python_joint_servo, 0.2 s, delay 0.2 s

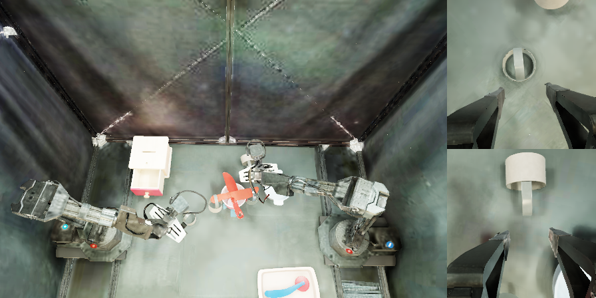R joints -26 11 22 -35 42 74, 261 -110 86, 49 12 -86, 25 -97 0, 39. L joints -9 -18 46 34 49 -77, 43 170 124, 37 -33 -87, -67 -74 -1, 41. Camera -220 5 1233, 45 1 -89, 2 -100 0
right.servo_j([-0.450, 0.190, 0.390, -0.613, 0.740, 1.293])
right.gripper.move(0.039)
left.servo_j([-0.161, -0.309, 0.807, 0.591, 0.849, -1.347])
left.gripper.move(0.041)

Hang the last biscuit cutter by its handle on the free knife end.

right.servo_j([-0.491, 0.313, 0.370, -0.688, 0.646, 1.366])
right.gripper.move(0.040)
left.servo_j([-0.064, -0.158, 0.837, 0.684, 0.676, -1.430])
left.gripper.move(0.040)
